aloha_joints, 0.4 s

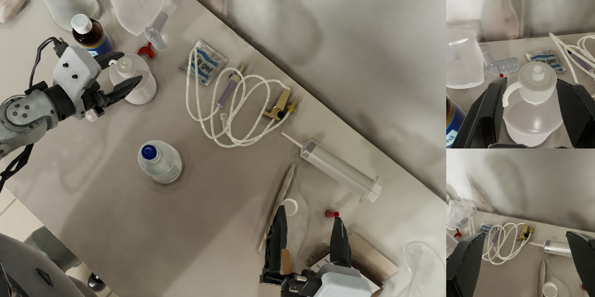R joints -31 -24 -43 -44 29 91 50, 293 -165 213, 78 58 -25, 50 -81 -30, 68. L joints 1 24 11 -44 -29 50 1, 289 178 94, 91 -14 -39, -15 -99 -1, 42. Camera 225 -96 746, 11 12 -99, 69 -73 -1
[0.017, 0.427, 0.190, -0.772, -0.499, 0.872, 0.023, 0.51, -0.537, -0.423, -0.757, -0.773, 0.498, 1.583, 0.879, 0.83]

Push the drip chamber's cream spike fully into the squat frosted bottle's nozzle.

[-0.260, 0.512, 0.443, -0.878, -0.758, 1.286, 0.138, 0.51, -0.705, -0.174, -0.336, -0.537, 0.744, 1.512, 0.231, 0.62]
